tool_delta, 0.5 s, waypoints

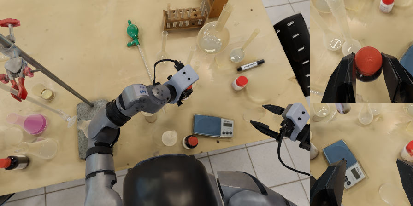R 316 528 113, -62 56 55, 67 1 75, 60. L 103 536 208, 63 64 45, 57 1 -82, 30. Camera 691, 0 96 27, 100 0 0

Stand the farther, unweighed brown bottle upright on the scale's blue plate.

R500500500500500500501 L509601524448501539470
